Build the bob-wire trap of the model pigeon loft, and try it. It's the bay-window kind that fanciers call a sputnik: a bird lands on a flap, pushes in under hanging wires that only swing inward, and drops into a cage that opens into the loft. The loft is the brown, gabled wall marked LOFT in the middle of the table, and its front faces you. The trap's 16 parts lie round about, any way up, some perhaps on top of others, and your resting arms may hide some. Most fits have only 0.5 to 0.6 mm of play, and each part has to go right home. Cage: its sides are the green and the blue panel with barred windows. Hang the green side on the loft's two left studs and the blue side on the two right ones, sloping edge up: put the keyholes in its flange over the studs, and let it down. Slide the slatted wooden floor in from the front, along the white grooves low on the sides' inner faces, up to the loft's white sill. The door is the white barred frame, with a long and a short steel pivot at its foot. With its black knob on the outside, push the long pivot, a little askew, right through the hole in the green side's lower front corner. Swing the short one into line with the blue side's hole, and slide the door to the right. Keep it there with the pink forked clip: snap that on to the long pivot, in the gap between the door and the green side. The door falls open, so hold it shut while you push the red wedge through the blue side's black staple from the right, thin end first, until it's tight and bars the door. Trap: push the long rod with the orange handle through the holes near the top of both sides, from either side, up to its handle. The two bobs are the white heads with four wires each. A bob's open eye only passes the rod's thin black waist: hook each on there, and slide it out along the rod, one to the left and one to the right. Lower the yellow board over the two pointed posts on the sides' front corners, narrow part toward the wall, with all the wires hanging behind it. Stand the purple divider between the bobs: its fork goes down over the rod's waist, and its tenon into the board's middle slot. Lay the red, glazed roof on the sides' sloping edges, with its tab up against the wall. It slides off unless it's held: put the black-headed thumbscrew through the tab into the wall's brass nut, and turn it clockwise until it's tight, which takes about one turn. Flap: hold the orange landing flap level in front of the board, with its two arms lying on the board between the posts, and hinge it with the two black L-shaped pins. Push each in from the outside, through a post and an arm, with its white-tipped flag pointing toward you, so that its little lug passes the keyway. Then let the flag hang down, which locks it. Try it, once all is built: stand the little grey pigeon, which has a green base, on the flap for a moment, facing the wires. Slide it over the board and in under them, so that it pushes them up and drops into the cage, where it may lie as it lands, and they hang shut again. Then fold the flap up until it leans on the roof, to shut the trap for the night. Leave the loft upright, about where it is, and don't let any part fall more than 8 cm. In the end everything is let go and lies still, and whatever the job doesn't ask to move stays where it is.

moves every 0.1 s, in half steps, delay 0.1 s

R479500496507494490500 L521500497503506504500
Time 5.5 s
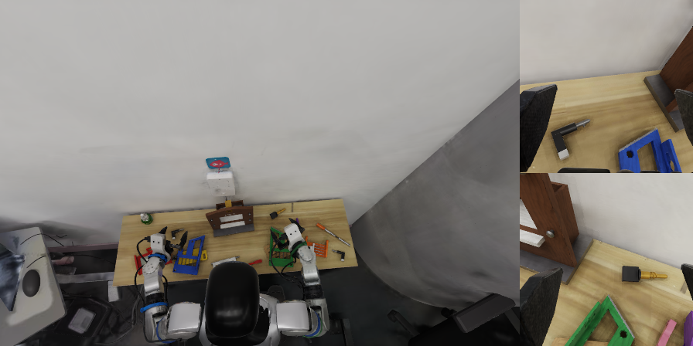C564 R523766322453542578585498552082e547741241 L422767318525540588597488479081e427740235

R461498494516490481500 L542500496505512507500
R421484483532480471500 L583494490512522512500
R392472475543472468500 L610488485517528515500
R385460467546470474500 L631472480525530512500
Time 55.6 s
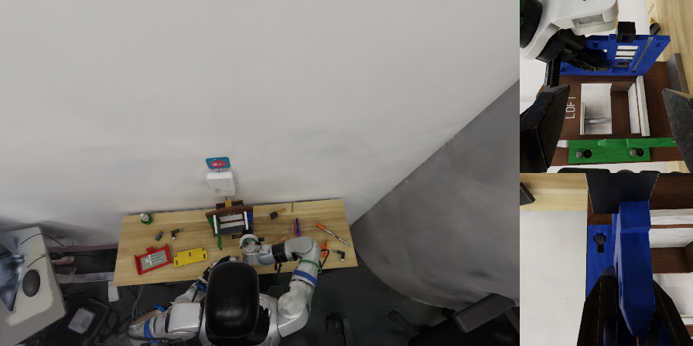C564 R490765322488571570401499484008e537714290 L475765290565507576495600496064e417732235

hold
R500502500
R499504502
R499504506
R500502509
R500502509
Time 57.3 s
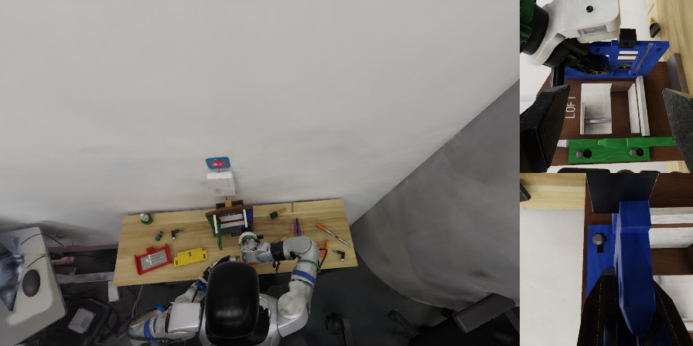C564 R489766324489571570401500484008e536714290 L475765290565507576495600496064e417732235

R501518498
R502522496
R503524495
R504524493
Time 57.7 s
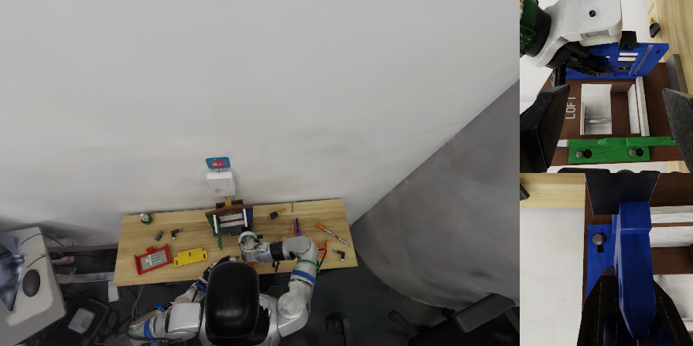C564 R489766325489570571401500485008e535714290 L475765290565507576495600496064e417732235

R504522491
R504522491
R505522489495498497493
R505522489495498497493
R505524489495498497493
R505522489495498497493
R505522489
R505522489495498497493
R505522489495498497493
R505522489495498497493
R505522489
R505522489
R504518491
R505514494496496498493
R504512496
R505506498
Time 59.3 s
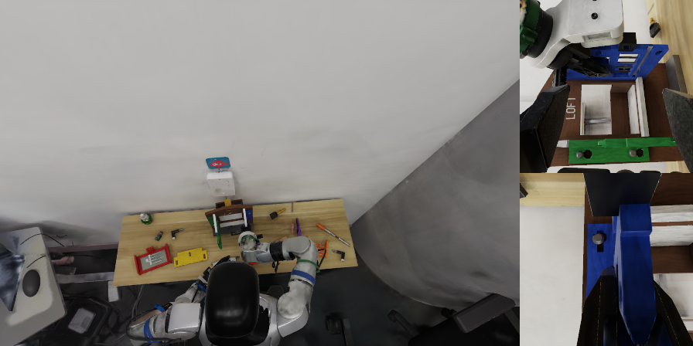C564 R489766325489569571401500485008e535714290 L475765290565507576495600496064e417732235

R505504498
R505500498
R504502500498498499493
R505502503
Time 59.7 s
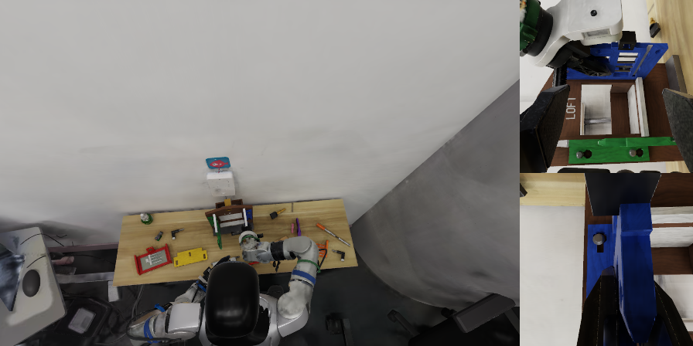C564 R489766325488570570402500483008e536714290 L475765290565507576495600496064e417732235

R505506503
R504510502
R503514499
R504518497
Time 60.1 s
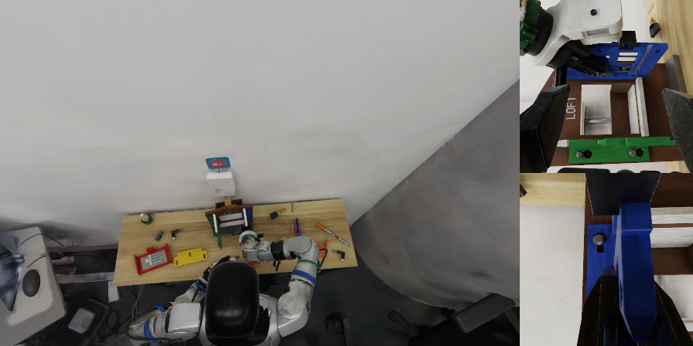C564 R489767326488570571401500483008e536714290 L475765290565507576495600496064e417732235

R503522495
R503526495
R502524492
R500500500500500500493
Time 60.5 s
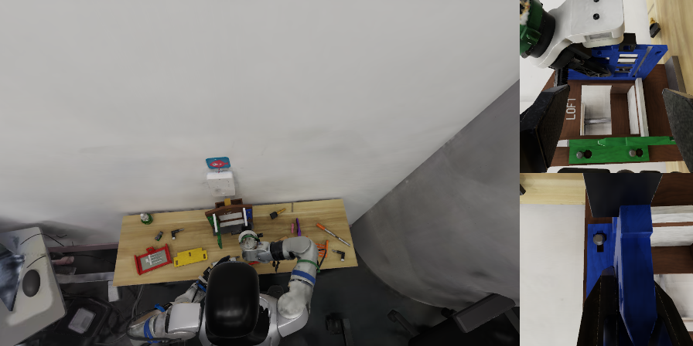C564 R489767326488569571401500483008e535714290 L475765290565507576495600496064e417732235

R500500500500500500493
R497492496
R498492499
R498492499
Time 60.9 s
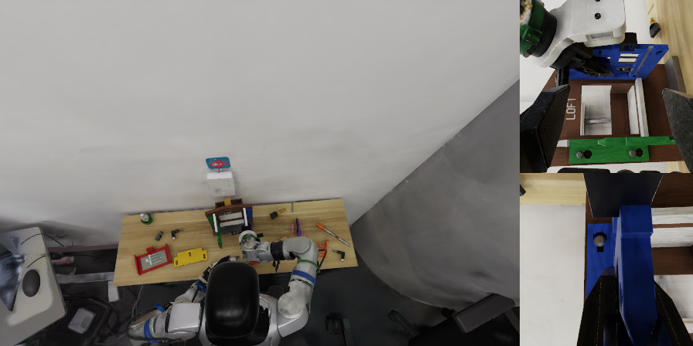C564 R489767326487569571402500483008e536714290 L475765290565507576495600496064e417732235

R496492500
R496492498
R496492500502500501514
R496492500502500501512
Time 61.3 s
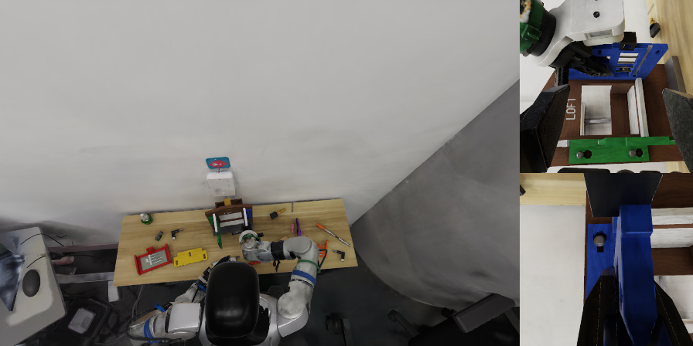C564 R488766326487569571402499482010e536714290 L475765290565507576495600496064e417732235

R500500500500500500508
hold
hold
hold
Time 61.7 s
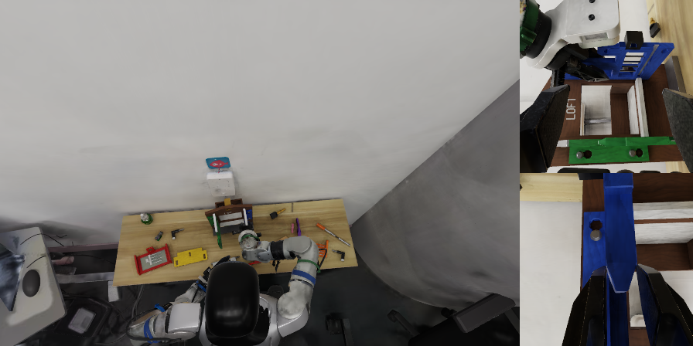C564 R488766326487569571402499482019e536714290 L475765290565507576495600496064e417732235

R505490485
R507478472
R508464457
R502456452
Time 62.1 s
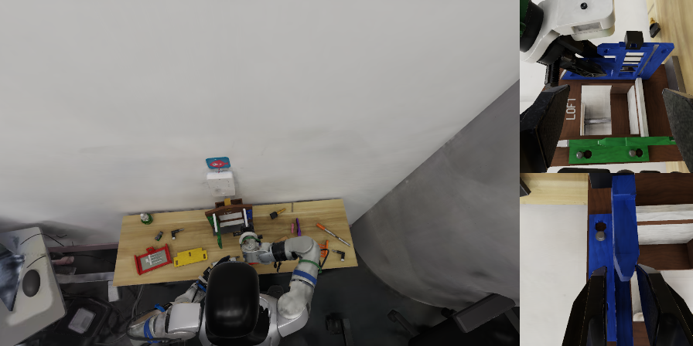C564 R490763322488570570401500483019e537713290 L475765290565507576495600496064e417732235

R500458455
R499462462
R497476479
R496488491
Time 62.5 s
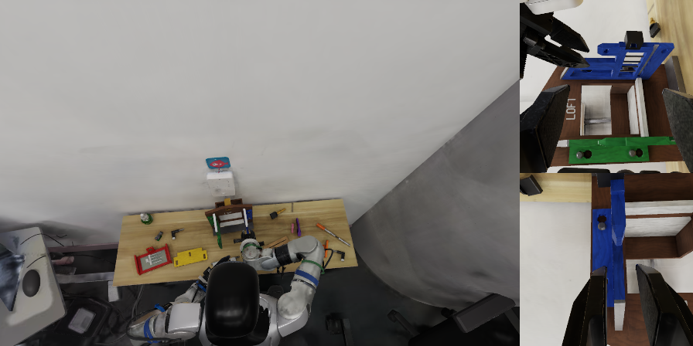C564 R490757315488570570401500483019e539711290 L475765290565507576495600496064e417732235

R498494499
R497496501
R497496501
R497496501
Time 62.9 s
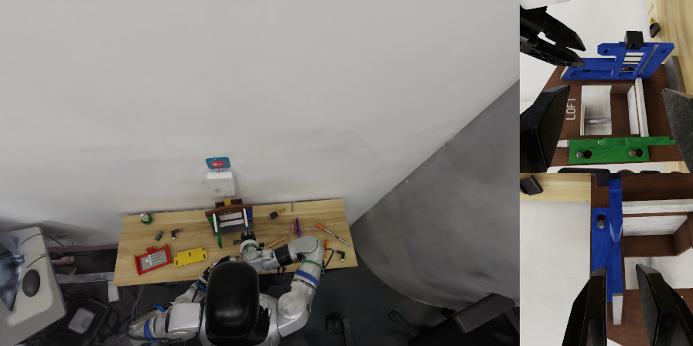C564 R490757315487570571402499483019e540711290 L475765290565507576495600496064e417732235

hold
hold
hold
hold
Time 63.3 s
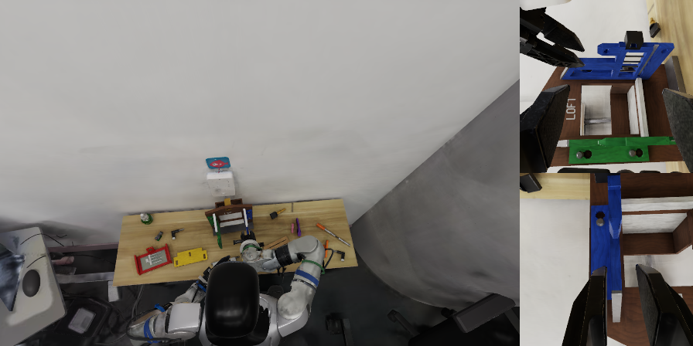C564 R490756315487569571402499482019e540710290 L475765290565507576495600496064e417732235

R502494492
R503488486499502502500
R521482477490506502540
R538480474481512502540
R571490464463530502540
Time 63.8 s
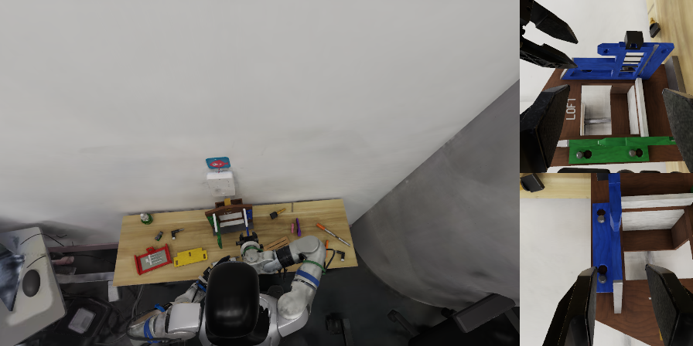C564 R495752313490573568401497488058e544708288 L475765290565507576495600496064e417732235

R590502453450542502529
R597526459443556503517e546466476
R588548463440562504506e532476480
R572566471440566508500
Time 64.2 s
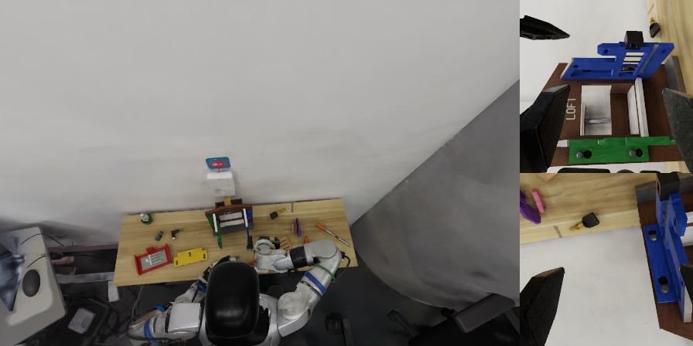C564 R509755308504588548401496516081e551704285 L475765290565507576495600496064e417732235

R569574478440570508500
R552574486444570519500
R544572488445570524500
R534568490452570534500
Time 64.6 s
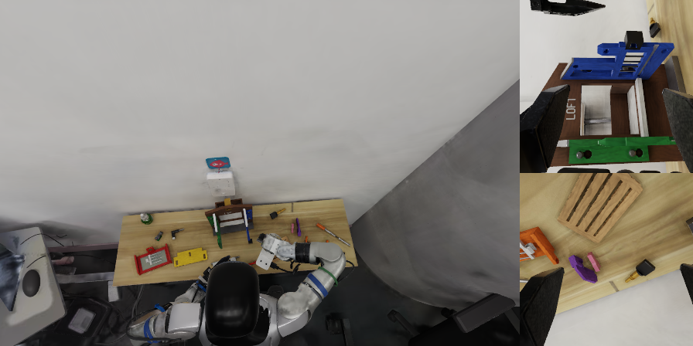C564 R519767306510599513416501555081e554705282 L475765290565507576495600496064e417732235

R525564495458570539500
R518554500466564541500
R512544504474558539500
R504530504484544532500
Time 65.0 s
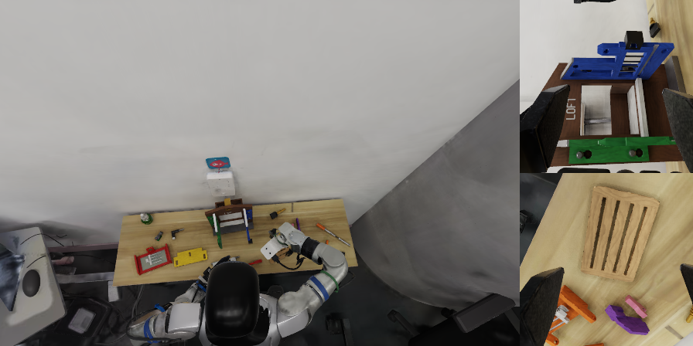C564 R524778305489599492443501582081e556710279 L475765290565507576495600496064e417732235

R502520505489534526500
R499510502494520517500
R498504499496510509500
R496502498497504505500
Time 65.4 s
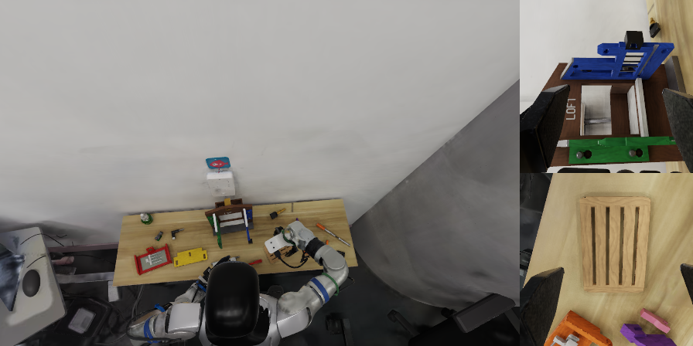C564 R525781306478597491454498589081e557712277 L475765290565507576495600496064e417732235

R499502497
R497502496
R498500495
R500500496
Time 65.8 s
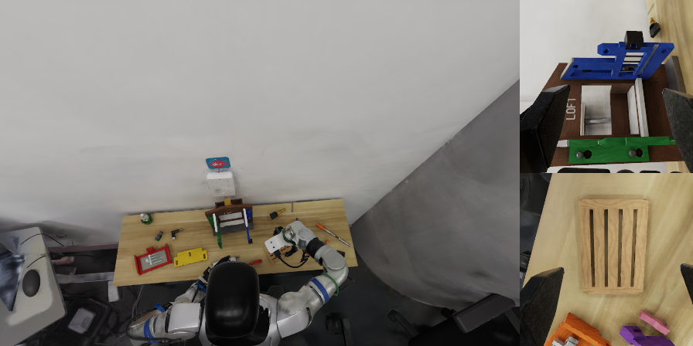C564 R524781306477597490455498589081e557712277 L475765290565507576495600496064e417732235

hold
hold
hold
hold
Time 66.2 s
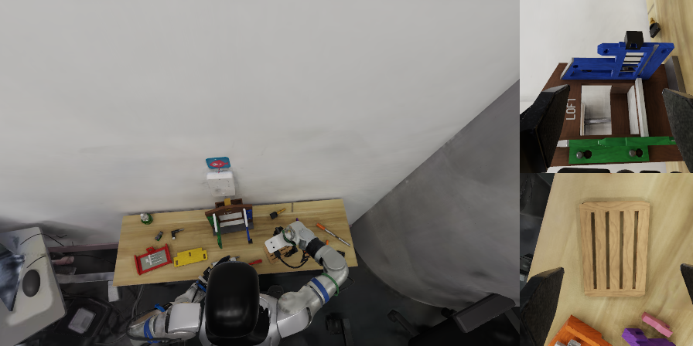C564 R524781306476597490455499589081e556713277 L475765290565507576495600496064e417732235

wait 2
R496526498498500499500
R493546496
R495542497497500496500
R504538497499500493500
R502538496
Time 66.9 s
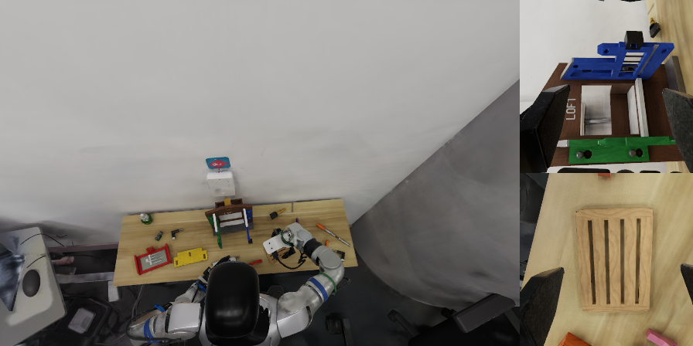C564 R522787305476596488457500590081e554716278 L475765290565507576495600496064e417732235

R500540496
R504532496498498495500
R504526497
R504524497
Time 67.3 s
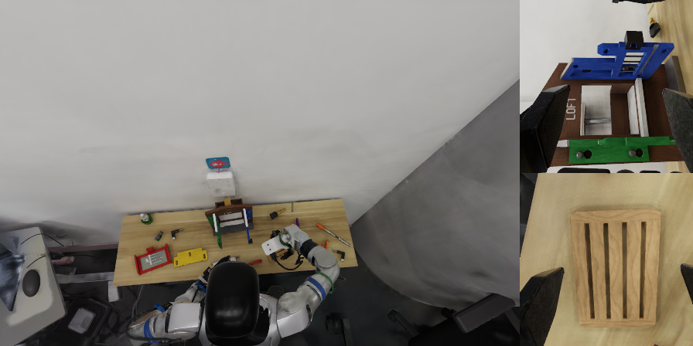C564 R521792305476596488457501590081e552719278 L475765290565507576495600496064e417732235

R503522495
R503520495
R501520494
R500518496
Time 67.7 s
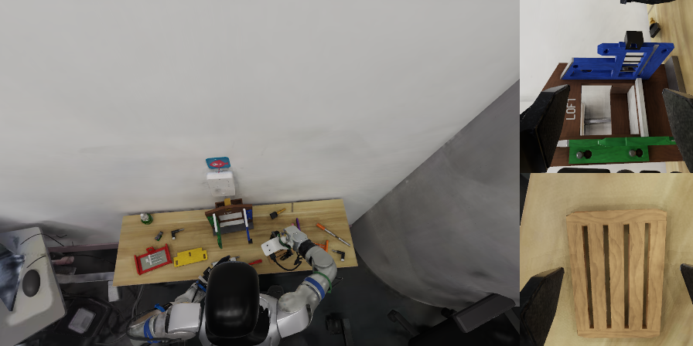C564 R521795304476596488457501590081e550721279 L475765290565507576495600496064e417732235

R502512496
R504508497
R504506496
R503506495
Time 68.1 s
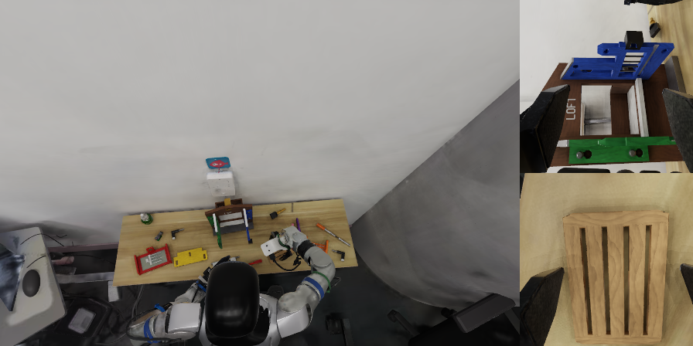C564 R521796305477596488457501590081e549722279 L475765290565507576495600496064e417732235

R503504495
R503504495
R502504496
hold
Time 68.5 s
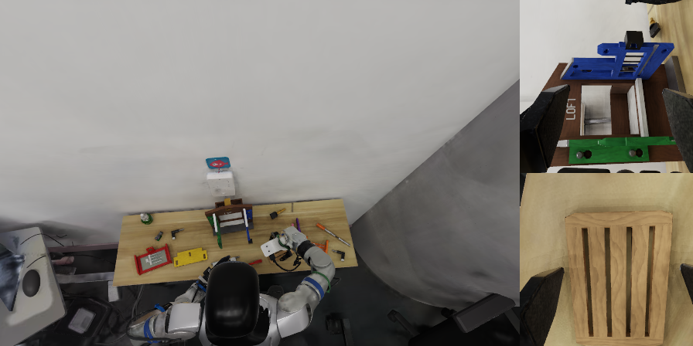C564 R521797304478597487456501590081e549722279 L475765290565507576495600496064e417732235

hold
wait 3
R500504500
R501506498502500501500
R499512497
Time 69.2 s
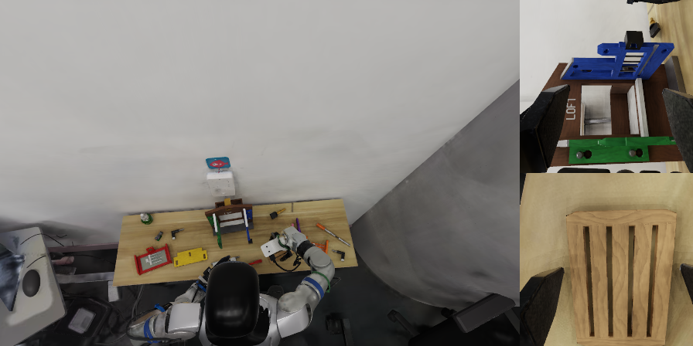C564 R521797304478597488456501590081e549722279 L475765290565507576495600496064e417732235

R497514496
R500512500
R501506498
R503504499
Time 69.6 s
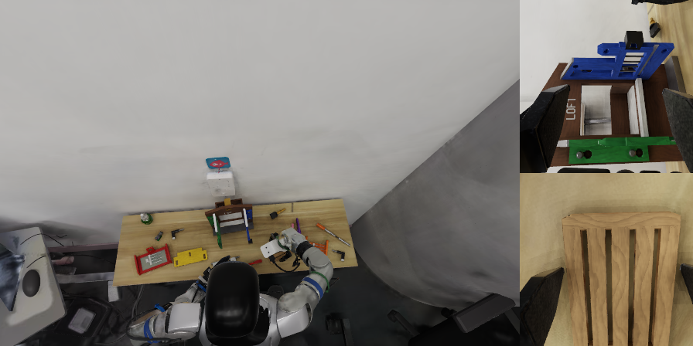C564 R521799304478597488456501590081e548723279 L475765290565507576495600496064e417732235

hold
hold
hold
hold
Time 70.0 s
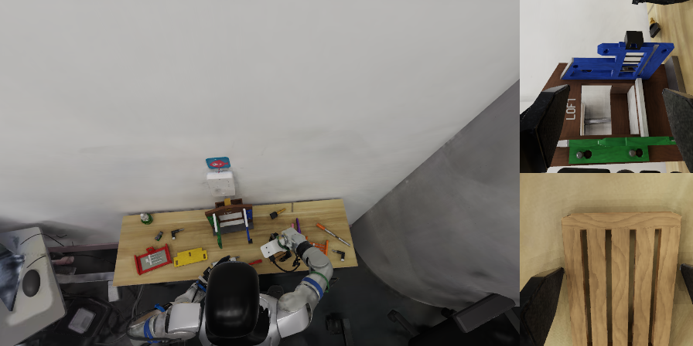C564 R521799304477597488456501590081e548724279 L475765290565507576495600496064e417732235

R501502498500502500460
R501500498500502500460
R501500498500500500460
R501500498500500500460
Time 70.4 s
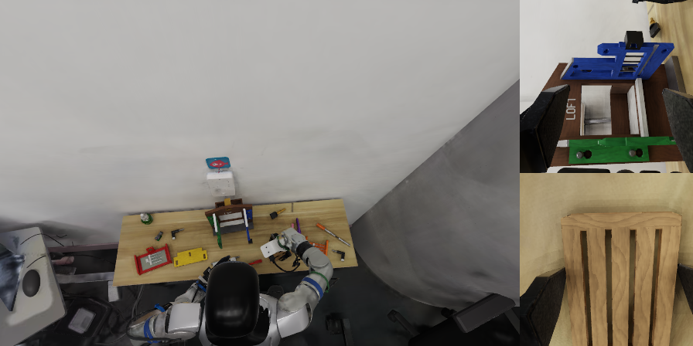C564 R521799304477597489456500590076e548724279 L475765290565507576495600496064e417732235

R501500498500500500460
hold
hold
hold
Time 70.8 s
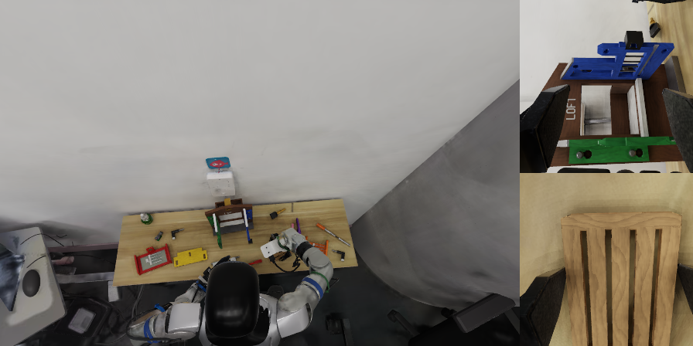C564 R521799304477597489456499590076e548723278 L475765290565507576495600496064e417732235

hold
R501478498 L501496503490494493460
R499456497 L499490506481488484460
R484442492496504516490 L498480513467480468465
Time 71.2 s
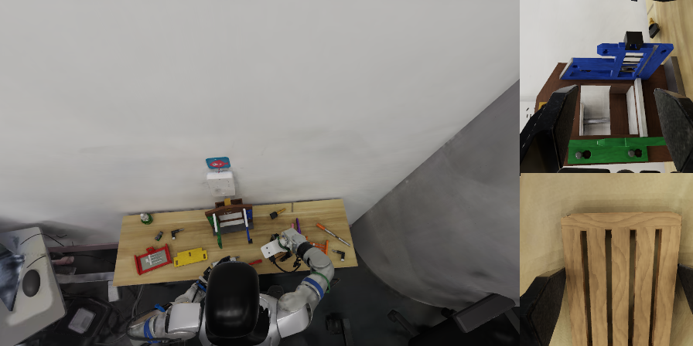C564 R523796302479597488456502590076e551721277 L475765290562509578500599489028e417731234

R462436492495510533490 L501472516457476456484
R446426496500520558490 L504466515450476444494
R441416497507528575490 L506464514446476438500
R445404520531534580490 L507464513447476431500
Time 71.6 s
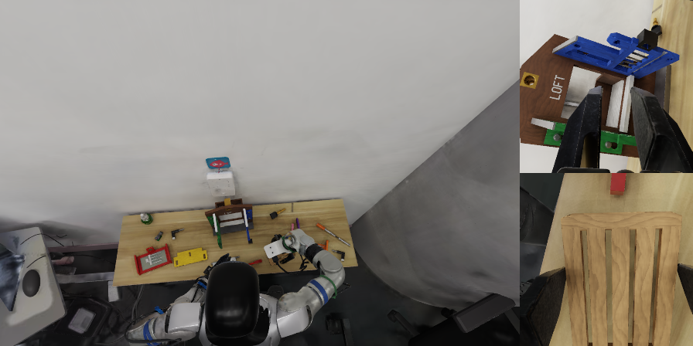C564 R519786299451587492470491595076e559717271 L475760293554514583533587463017e418731232

R456392543549538576490 L507464513451476429500
R470386552566536564490 L503466513456478427500
R485386553576534553490 L500466513459480426500
R488386538586524543490 L497464514460482422500
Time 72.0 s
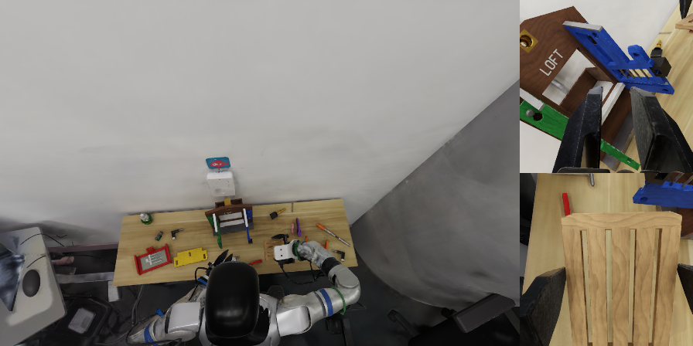C564 R517772305429564529499458591076e566712261 L475755295549516586566558452017e419732230

R489390521591516532490 L497462514464482420500
R476396495596500523490 L499460511472486426500
R463404475597488517490 L498462508477488433500
R448426461595474507490 L500468504484494447500
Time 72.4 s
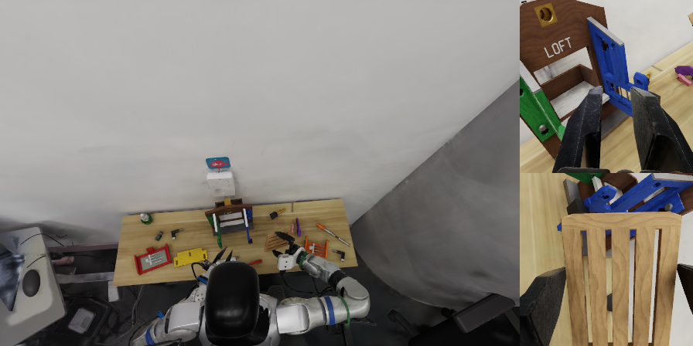C564 R515757305424529559512418556076e568710254 L475750297547511588586515452017e421733228

R441446453592464499490 L500472504489496459500
R434474454581460489490 L499480502494498477500
R432492457573458483490e487548494 L500488500497498487500
R441506471558468482490e486546497 L500492500
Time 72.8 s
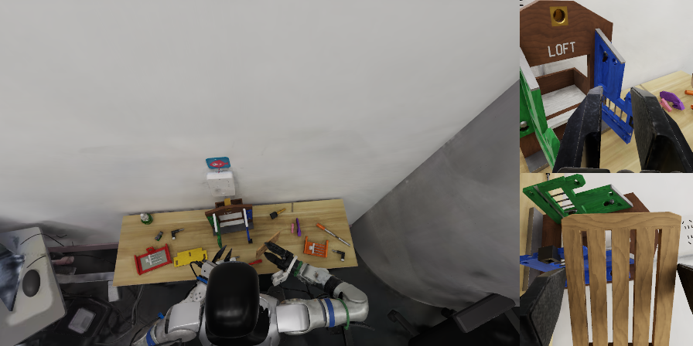C564 R503751296412505547499400508076e567715253 L475747297547508588588498453017e422733227

R453510483547474481490 L500494500
R465516494536482482490 L500496500
R469516496528484485490 L500496500
R472514497521488488490
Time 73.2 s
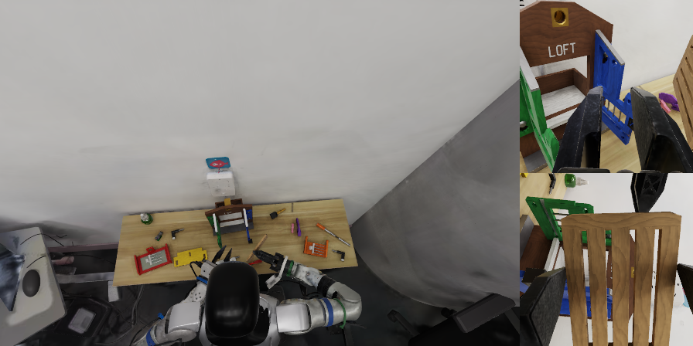C564 R497753295408505538490401488076e565720253 L475747297547508588588497453017e422733227

R476510499518490491490
R478508500515492492490
R478508500515492492490
R477508502516494490490
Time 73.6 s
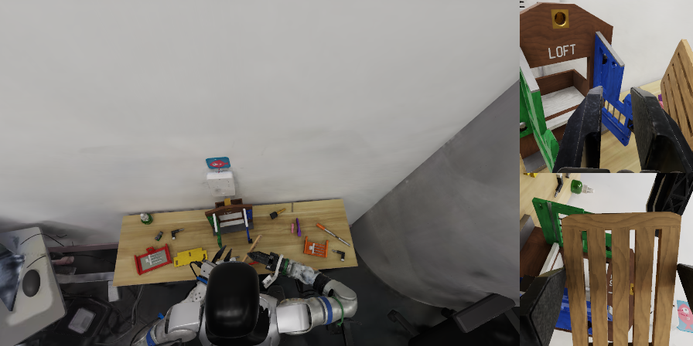C564 R493756295406508533483404476076e563723255 L475746297547507588588497454017e422733226

R476508504516494490490
R475508505516492490490
R477508506516492490490
R475508505515494492490
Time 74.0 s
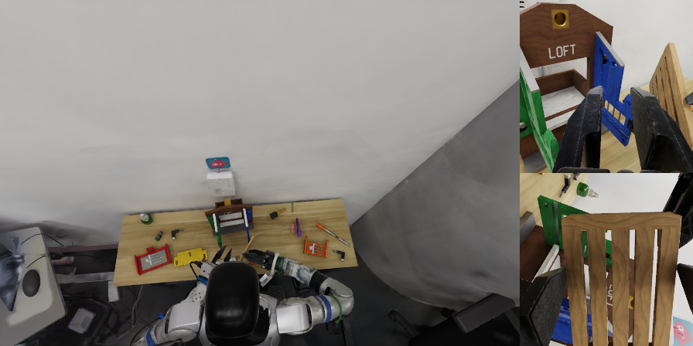C564 R489758296406512531478408468076e561725257 L475746297547507588588497454017e422733226

R476506508515494492490
R475504510518494491490
R475504510518494491490
R473504509518494491490
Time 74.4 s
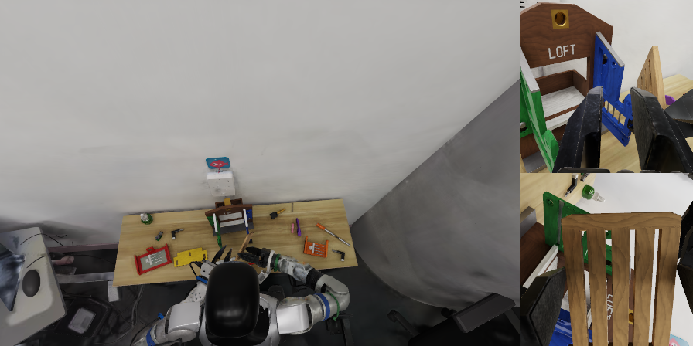C564 R485760298405515529473414457076e559727260 L475746297547507588588497454017e422733226

R471502513518496491490
R471502514518496491490
R470500516518496491490
R471500514515496492490
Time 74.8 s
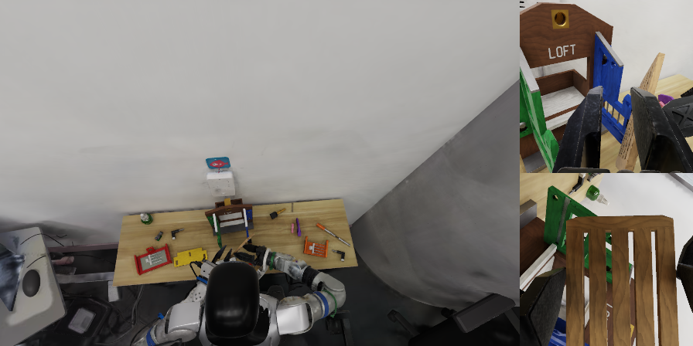C564 R481761300406519528469420449076e557729262 L475746297547507588588497454017e422733226

R472500515515496492490
R480496513512498495490
R487494509507500499490
R492490507
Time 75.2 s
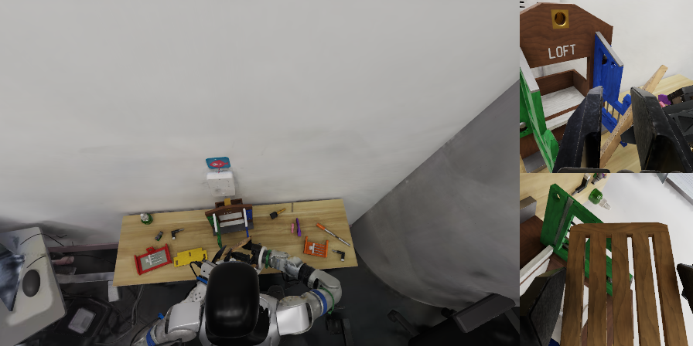C564 R479762300406521527467424445076e555730263 L475746297547507588588497454017e422733226

R492490507
R494490508
R494490508
R494490508
R494490508
R494490508
R494490508
R494490508
R495490506
R494490508
R494490508 L511504510
R495490506 L520510519496500500500
R495490506 L525518526493502501500
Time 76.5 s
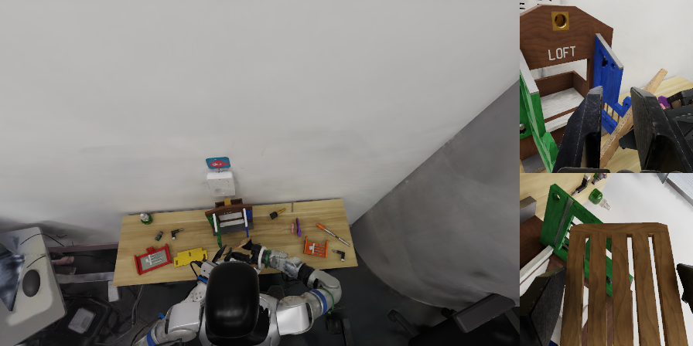C564 R479762300406521527467424445076e555730263 L476746299546506588589496454017e423735227

R494490508 L522522522490502502500
R495490506 L515520514492500503500
R496490507 L512516512495500502500
R495490506 L511512514
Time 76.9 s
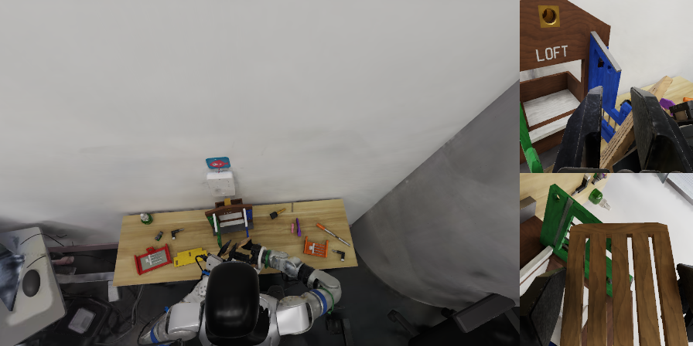C564 R479762300406521527467424445076e555730263 L479747303546508588589494454017e426738231

R496490507 L511512514
R496490507 L509512509
R495490506 L510512507
R496490507 L511514510496502504500
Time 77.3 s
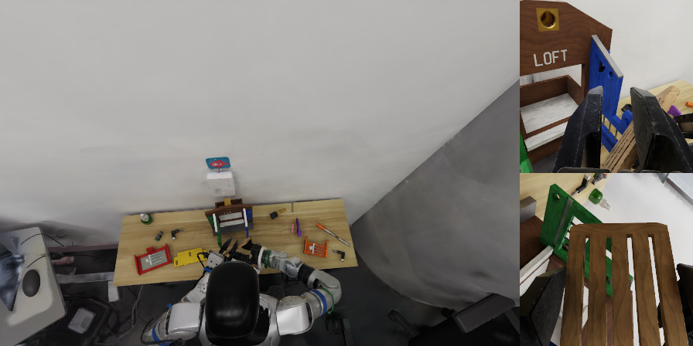C564 R479762300406521527467424445076e555730263 L480747305546507589589494455017e427740233

R496490507 L512516512496502504500
R495490506 L511518510496502504500
R496490507 L507516504494502504500
R496490507 L505516498494504504500
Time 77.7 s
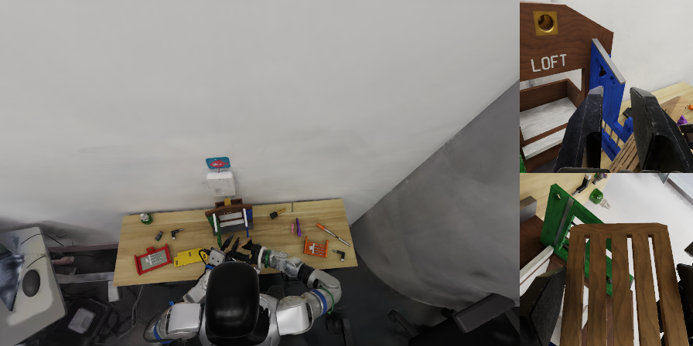C564 R479762300406521527467424445076e555730263 L481747307545507589589495455017e428741235

R495490506 L504516496494504504483
R496490507 L504514496496504504483
R496490507 L503510499496502503494
R496490507 L503504499
